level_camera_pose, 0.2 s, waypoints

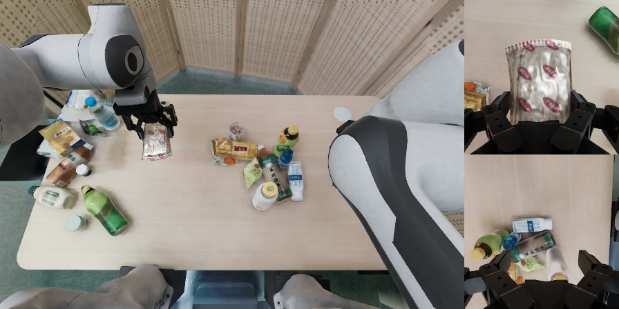R 253 476 167, -1 100 2, -9 1 -100, 85. L -219 577 296, 5 92 -38, -99 0 -12, 74. Camera 791, 1 93 38, 100 -1 0
R563619292499600502491501400085 L445644324505592462401500488074

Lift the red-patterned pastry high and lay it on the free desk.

L443647310504593462401500488074
